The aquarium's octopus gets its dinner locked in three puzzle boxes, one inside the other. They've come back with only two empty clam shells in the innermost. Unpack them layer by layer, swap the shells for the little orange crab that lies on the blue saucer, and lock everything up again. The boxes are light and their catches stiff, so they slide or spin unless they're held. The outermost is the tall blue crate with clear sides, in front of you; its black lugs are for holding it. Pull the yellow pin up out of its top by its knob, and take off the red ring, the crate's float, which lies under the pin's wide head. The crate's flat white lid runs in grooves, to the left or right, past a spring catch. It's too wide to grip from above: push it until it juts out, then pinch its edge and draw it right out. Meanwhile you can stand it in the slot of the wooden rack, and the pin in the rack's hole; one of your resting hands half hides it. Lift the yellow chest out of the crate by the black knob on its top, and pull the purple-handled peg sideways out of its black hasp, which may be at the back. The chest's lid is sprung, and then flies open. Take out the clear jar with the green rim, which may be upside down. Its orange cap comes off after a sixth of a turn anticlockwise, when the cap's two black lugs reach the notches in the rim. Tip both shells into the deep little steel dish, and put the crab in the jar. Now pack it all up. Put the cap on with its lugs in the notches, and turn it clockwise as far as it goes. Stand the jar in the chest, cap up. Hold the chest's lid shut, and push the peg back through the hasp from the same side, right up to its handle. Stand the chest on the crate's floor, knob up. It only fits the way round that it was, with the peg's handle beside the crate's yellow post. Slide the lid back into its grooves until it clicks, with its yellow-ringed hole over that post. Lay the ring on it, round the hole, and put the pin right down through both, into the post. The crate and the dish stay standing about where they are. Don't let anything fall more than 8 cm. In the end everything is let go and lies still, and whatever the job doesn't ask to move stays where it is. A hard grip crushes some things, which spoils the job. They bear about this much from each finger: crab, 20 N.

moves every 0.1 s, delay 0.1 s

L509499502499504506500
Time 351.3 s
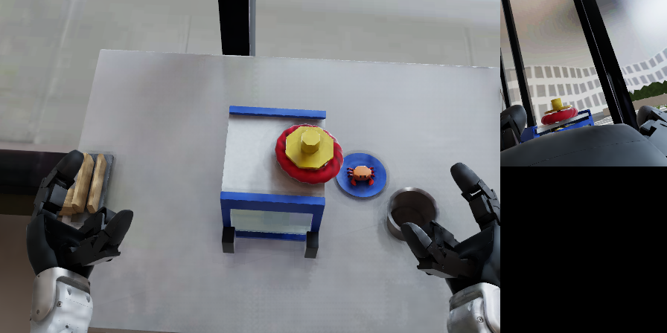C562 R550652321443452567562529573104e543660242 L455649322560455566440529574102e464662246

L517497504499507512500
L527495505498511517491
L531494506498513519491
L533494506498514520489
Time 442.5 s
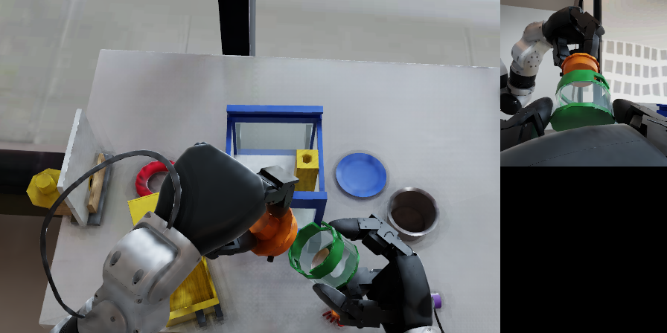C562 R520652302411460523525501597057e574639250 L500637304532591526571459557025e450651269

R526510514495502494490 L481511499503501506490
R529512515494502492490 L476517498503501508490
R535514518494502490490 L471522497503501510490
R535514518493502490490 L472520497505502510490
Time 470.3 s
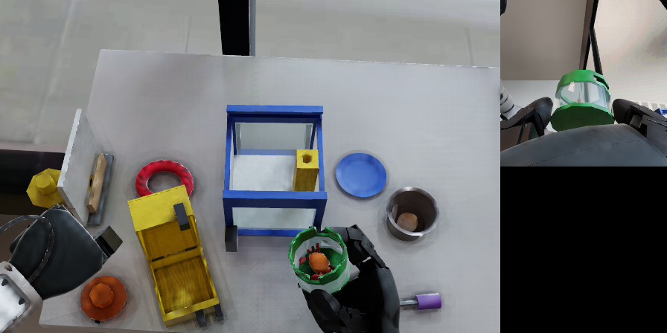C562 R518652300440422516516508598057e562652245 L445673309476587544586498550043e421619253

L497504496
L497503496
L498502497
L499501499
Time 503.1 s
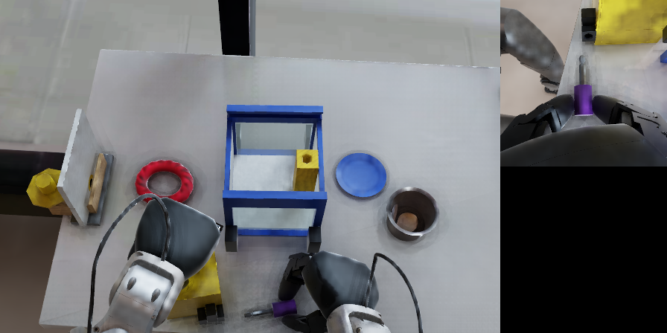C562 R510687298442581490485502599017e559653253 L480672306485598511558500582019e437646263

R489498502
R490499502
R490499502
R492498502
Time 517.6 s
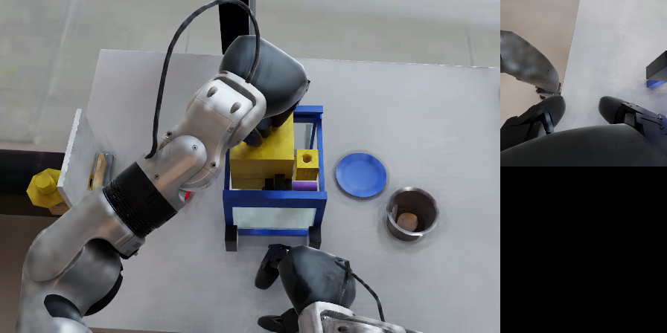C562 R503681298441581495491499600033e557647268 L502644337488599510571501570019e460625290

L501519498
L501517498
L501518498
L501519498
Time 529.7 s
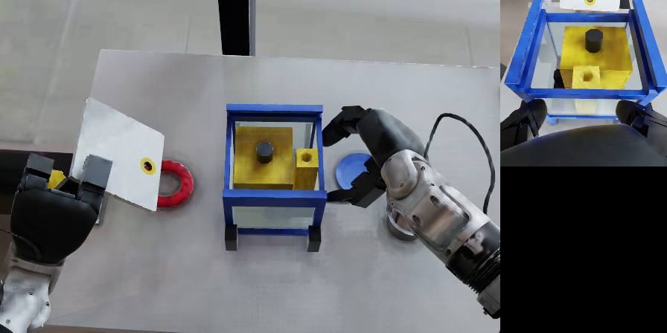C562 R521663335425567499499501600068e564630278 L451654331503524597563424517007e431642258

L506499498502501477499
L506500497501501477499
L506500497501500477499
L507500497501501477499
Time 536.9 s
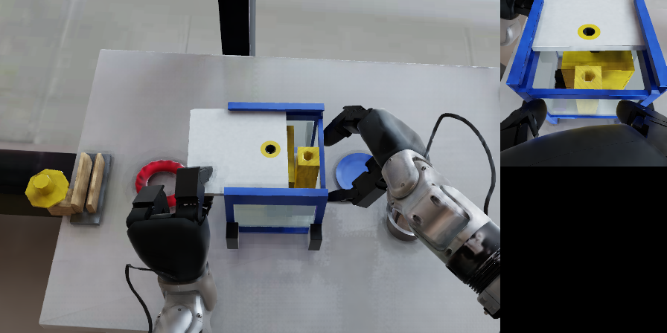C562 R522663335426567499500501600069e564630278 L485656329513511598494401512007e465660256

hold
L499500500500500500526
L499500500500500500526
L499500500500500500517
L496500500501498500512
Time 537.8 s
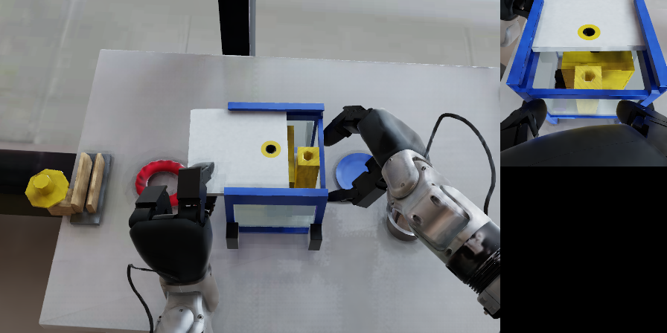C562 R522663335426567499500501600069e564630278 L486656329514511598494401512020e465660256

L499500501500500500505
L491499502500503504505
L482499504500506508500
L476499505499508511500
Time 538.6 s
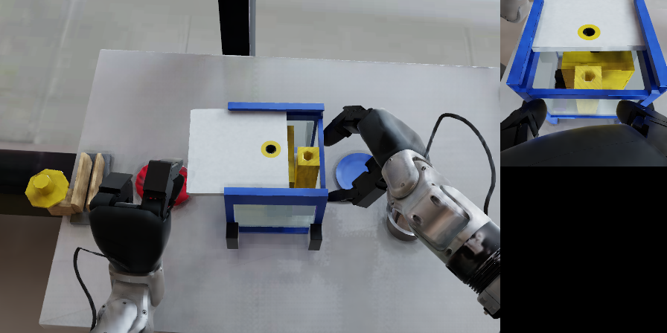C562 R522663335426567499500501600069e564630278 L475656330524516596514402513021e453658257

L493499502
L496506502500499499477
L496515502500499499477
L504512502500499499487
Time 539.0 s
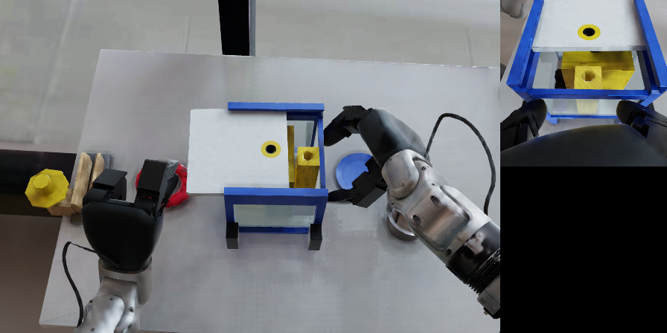C562 R522663335426567499500501600069e564630278 L474657331526516595517402512009e451657257

L513506501
L519500500
L520499500
L521498500
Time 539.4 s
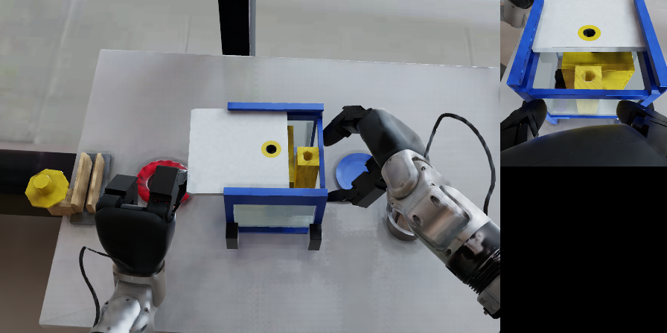C562 R521663335426567499499501600069e564630278 L478660331523516596515402513000e455658259

L522498499
L518497500
L513497500
L511498500e509502499
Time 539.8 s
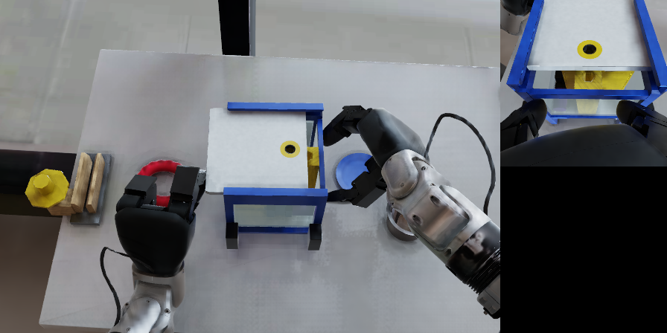C562 R521663335425567499499501600069e564630278 L483660331523517596516402513000e457658259

L511498500e509502499
L511498500
L510499500
L511499500
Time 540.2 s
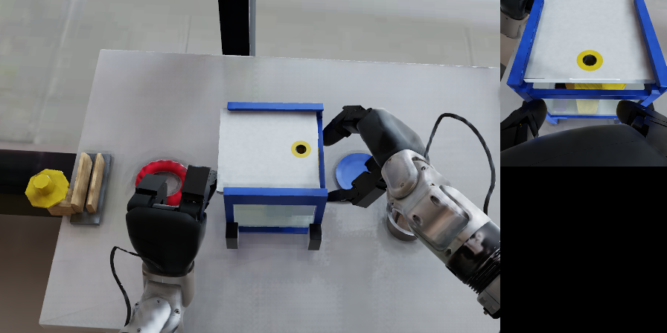C562 R521663335425567499499501600069e564630278 L486659331524516596516402513000e460659259

L509499500
L507499500
L506499500
L506499500
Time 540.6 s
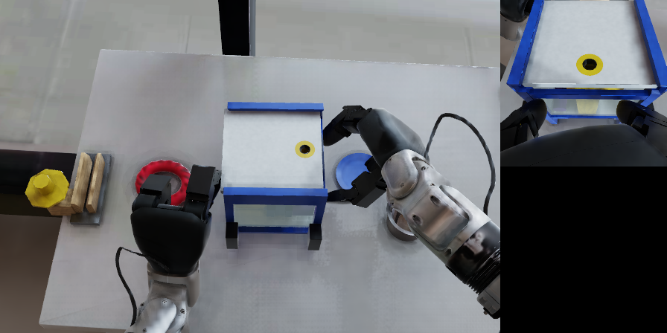C562 R521663335425567499500501600069e564630278 L487659331523516596516402513000e461659259

L506499500
L506499500
L504499500
hold
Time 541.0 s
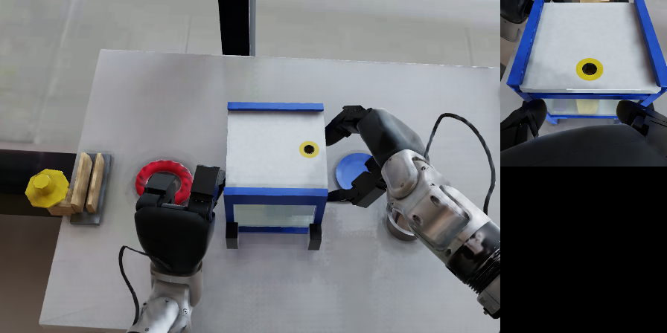C562 R521663335426567499500501600069e564630278 L488659331524516596516402513000e461659259

hold
R512499498 L486499500
R524499497 L471499500
R523499498 L471499500
R528498497 L468502503494497500500
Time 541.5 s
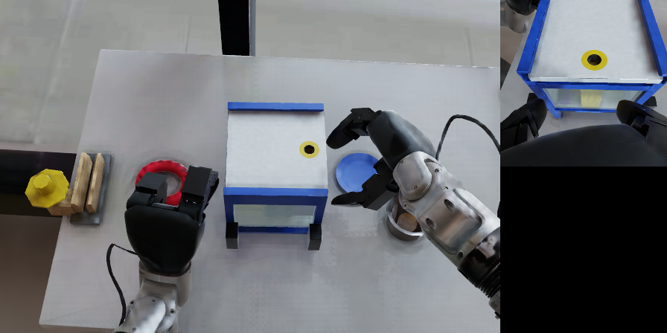C562 R526663334425566497497501600069e568629275 L483659331527516595519402512000e457658259

R535497494 L466505505490497502500
R542495489 L470507506487496503516
R538492485 L481507505486496503516
R535491484 L487507505487496503513
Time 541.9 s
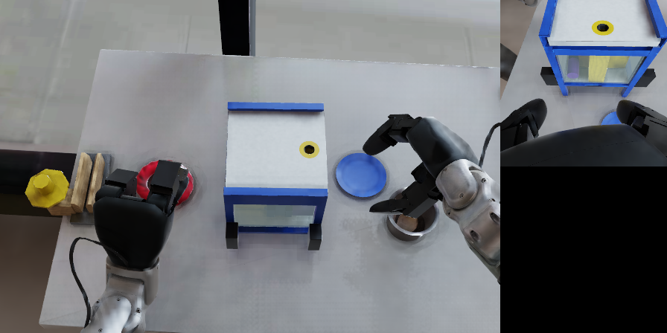C562 R537662331426567498498502600069e573627270 L476661332525529592522405523002e452658257

R531491485 L487508506484496505519
R529491487 L488511507481496506517
R519493493 L489511507480495506523
R510496498 L491512507479495507519
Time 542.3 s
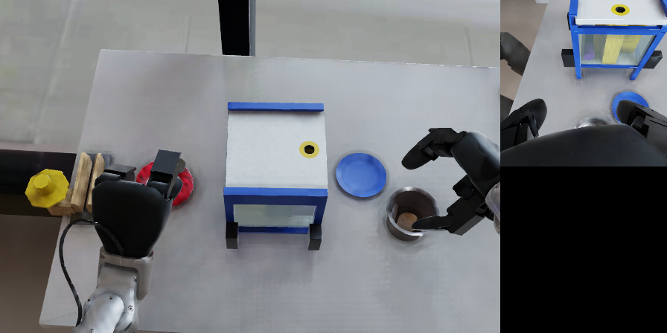C562 R547660325426567497497501600069e578623263 L475665334521549585528414543016e450657257

R506498501501503501500 L492511507479496507525
R507500501500503500500 L491511508479496508520
R507499501500503500500 L491512508480496508525
R507500501500503500500 L491512507480496508521
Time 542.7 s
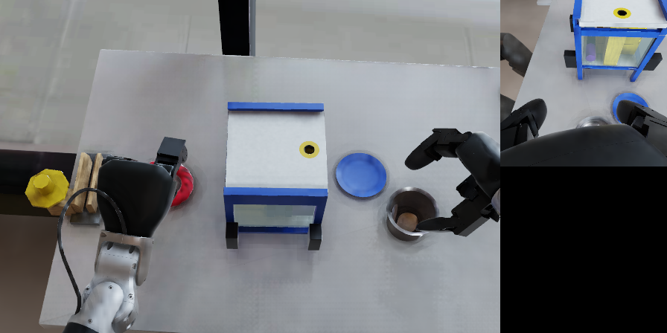C562 R547659325425566497497501600069e578622262 L474669336513573567535433566037e449655260

R506500501 L490512507479496508526
R505500501 L489513507479496508521
R503500500 L489514507479495508525
L490514507478495508521
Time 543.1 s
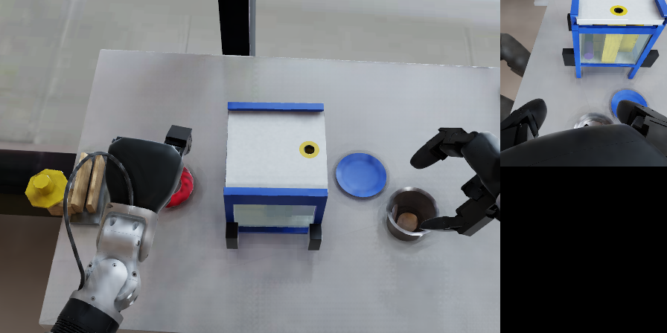C562 R549659325425566499499501600069e578622262 L473674339504588547540456580057e449652266

L490514507478495507525
L491513506480496506520
L492511503486496504515
L492509503488497503520
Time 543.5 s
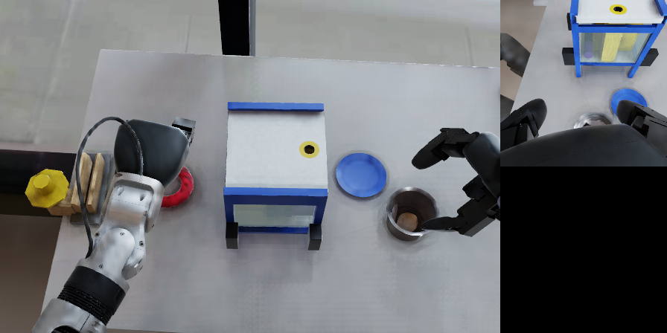C562 R549659325425566499499501600069e578622262 L472677340495596527541477588073e451649272

L493507504488497503517
L493506505488497503513
L494505503491497502509
L493505503491496502512
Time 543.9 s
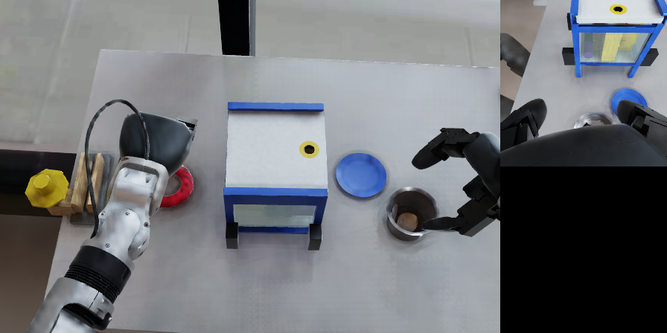C562 R549659325425566499499501600069e578622262 L471680341489599513541492591085e453646276

L494505504491496502510
L495503503494497501508
L494502501497497500506
L495499501499498499505
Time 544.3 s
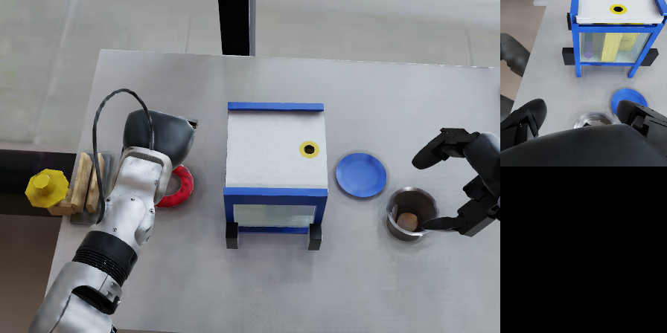C562 R549659325425566499499501600069e578622262 L471682342486599504540502592091e455644279

L495498502500498499505
L496498502500498498505
L496497503501497498500
L497497503
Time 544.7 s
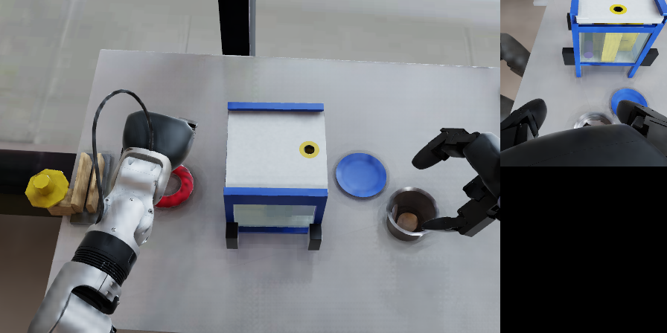C562 R549659325425566499499501600069e578622262 L471682342486599503540503592092e455644279

L497497502
L498498501
hold
hold
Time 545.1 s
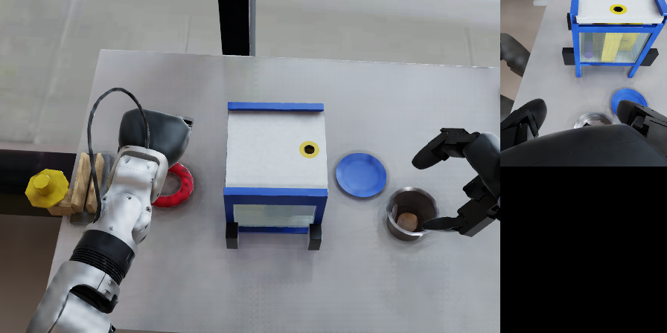C562 R549659325425566499499501600069e578622262 L470681342487599504538502592093e455644279

hold
L501506499
L501512499
L500517499
L500518499
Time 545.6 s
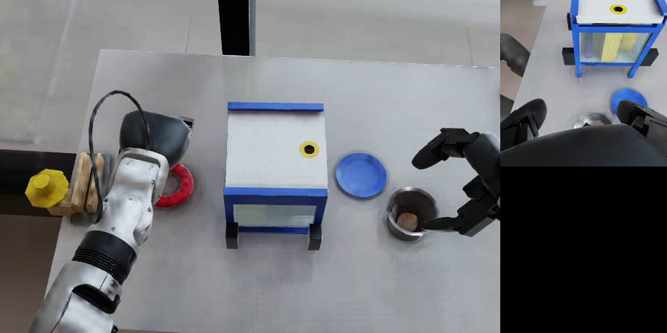C562 R549659325425566499499501600069e578622262 L470683342487599505538501593093e456644279

L501518499
L501517499
L500512499
L500506499
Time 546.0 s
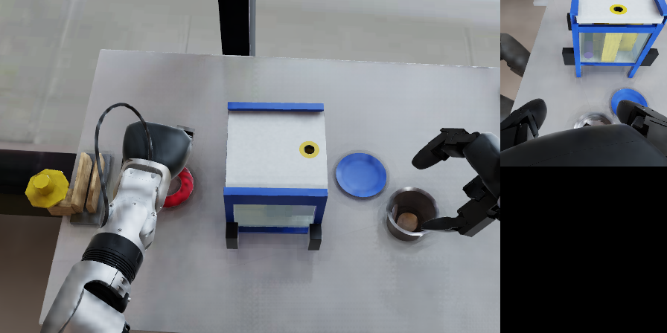C562 R549659325425566499499501600069e578622262 L470689342488599504537501593093e458644280

L501502499500502501460
L503501499500502501460
L503501499500502501471
L502502499499501501487
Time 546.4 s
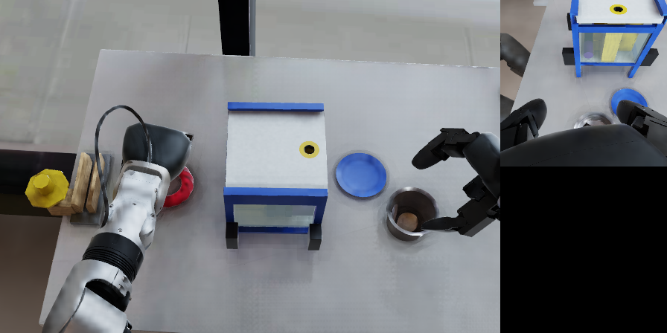C562 R549659325425566499499501600069e578622262 L470689342487599505537500593072e459644280

L502502499499501501487
L501502499499501501487
L501488498
L501475498
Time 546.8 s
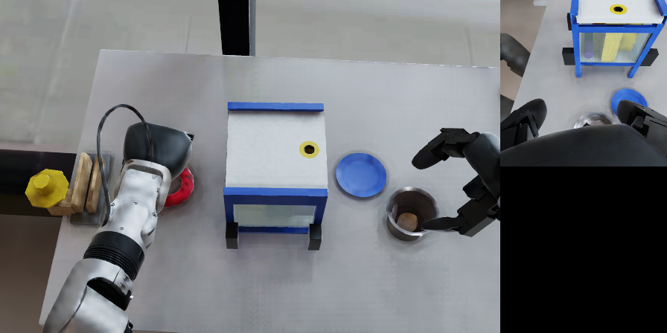C562 R549659325425566499499501600069e578622262 L470689342486599503538502592072e458643280

L504461500501501499490
L505456501502502499490
L507447500502504499490
L509440500501505499490
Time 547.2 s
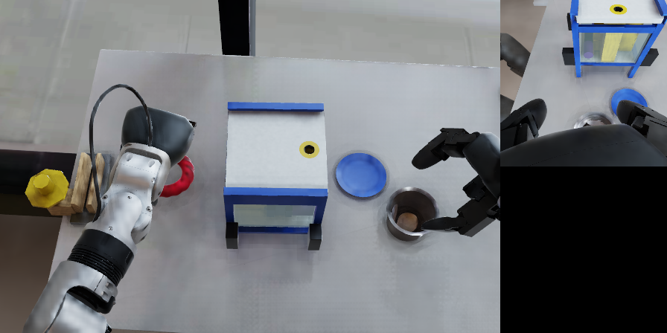C562 R549659325425566499499501600069e578622262 L471676341485599503542504591072e453642280

L513435500501506498490
L514434499502507498490
L519443497501508498490
L524451496501509498490
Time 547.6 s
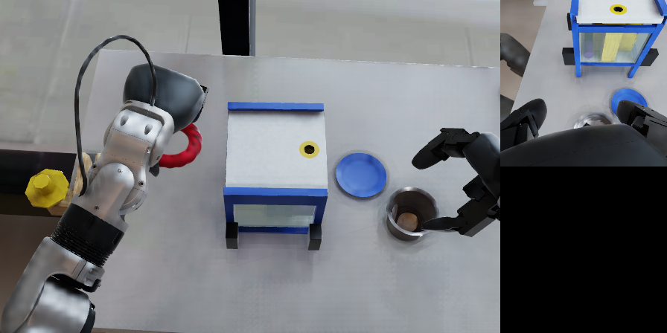C562 R549659325425566499499501600069e578622262 L476656341485599505549503587072e451637283

L530466495501510498490
L534477494501510498490
L530485495501508498490
L531490495500508499490
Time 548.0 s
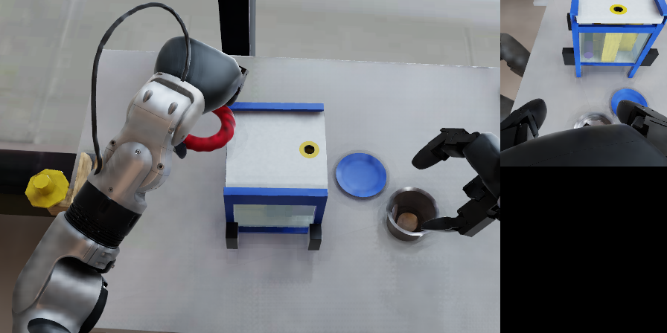C562 R549659325425566499499501600069e578622262 L487646339487599507560503580072e455632286

L534493496501508499490
L538495495500509499490
L523497498501506499490
L523497499501506499490
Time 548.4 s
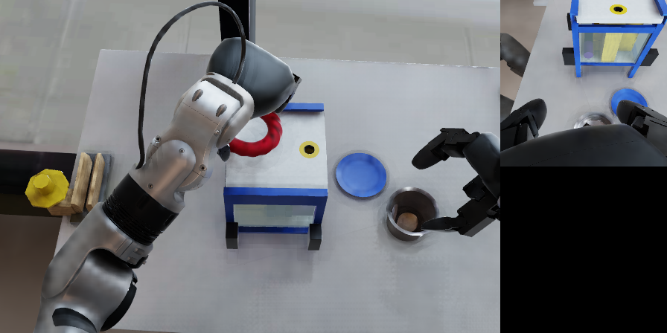C562 R549659325425566499499501600069e578622262 L500644337488599508570503572072e462631288

L527496498501506499490
L530496497501507498490
L519497499501504498490
L515498500501503499490
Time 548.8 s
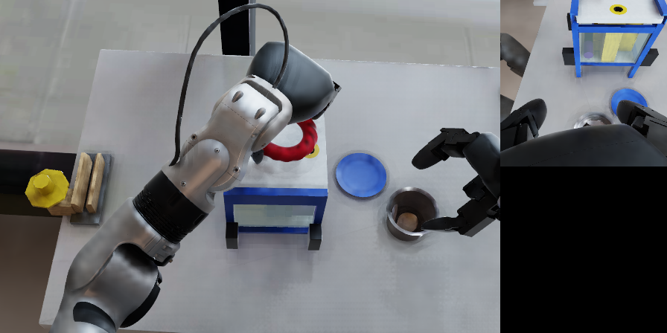C562 R549659325425566499499501600069e578622262 L510645335489599509576503565072e468630289

L515497500501503499490
L514498500501503499490
L510498501
L506500502501501498490
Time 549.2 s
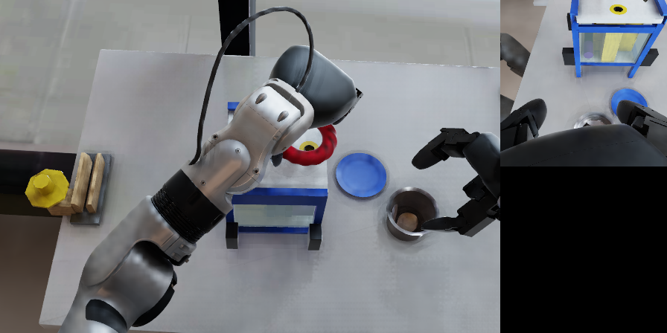C562 R549659325425566499499501600069e578622262 L515645334489599509579503562072e471629289

L503502502
L502503502
L502505501
L502505501
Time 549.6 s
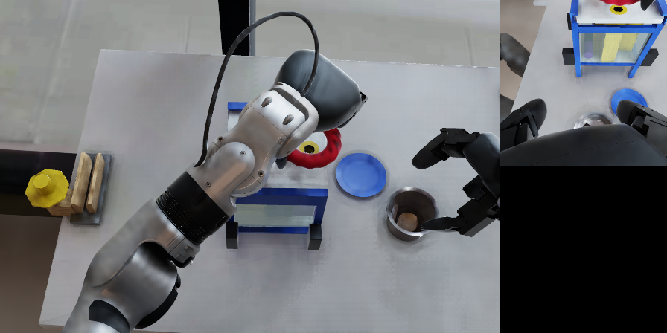C562 R549659325425566499499501600069e578622262 L516647334490599510579502561072e472629289

L501504502
L500501503
L500499503
L500498502
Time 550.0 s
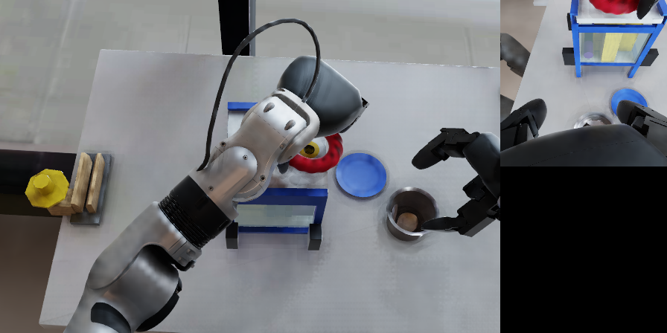C562 R549659325425566499499501600069e578622262 L517649334490599509580502560072e472630289

L500497502
L499497503
L499497502
L500497502
L500497502
L500498501
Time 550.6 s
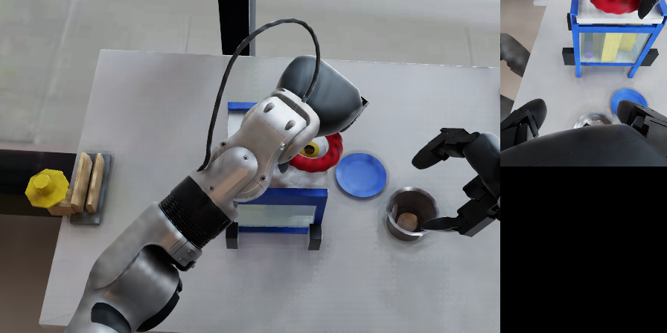C562 R549659325425566499499501600069e578622262 L517649334490599510579502561072e472630289

hold
hold
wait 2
L501503501
L501507501
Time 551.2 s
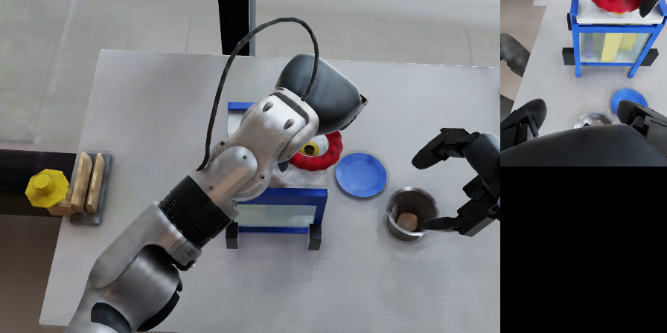C562 R549659325425566499499501600069e578622262 L517648335491599510579501561072e472630289

L501511501
L501513500
L501510500499501501528
L500507500499501501528
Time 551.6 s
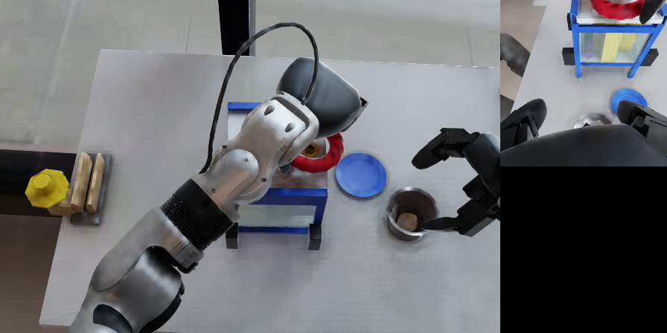C562 R549659325425566499499501600069e578622262 L517651335492599511579500562073e472631288

L500504499499501501519
L500503498499501501513
L500503498499500501509
L501502498499500501507
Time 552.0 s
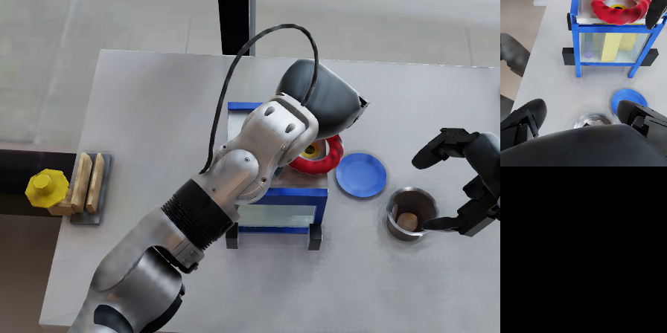C562 R549659325425566499499501600069e578622262 L517651335491599510579500561088e473631288

L500502499499500501505
L500502499499500500505
hold
L500490500
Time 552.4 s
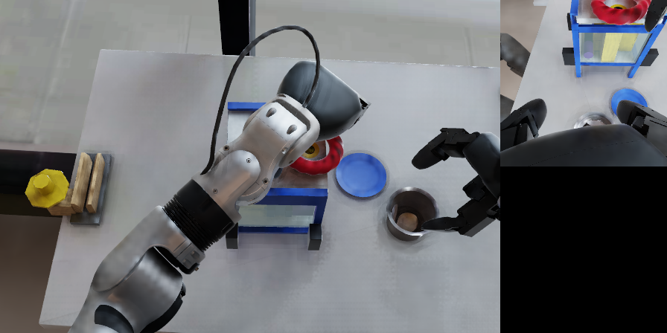C562 R549659325425566499499501600069e578622262 L517652335491599510579501561090e473631288

L500480500
L498476500
L496478500
L487486500499495496496
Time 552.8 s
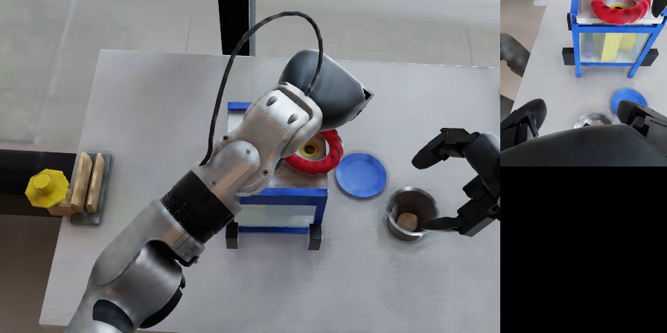C562 R549659325425566499499501600069e578622262 L517646335490599510579502561090e471629289

L478491500499492493500
L468495500499488490491
L463497500499487489493
L469496500499489490495
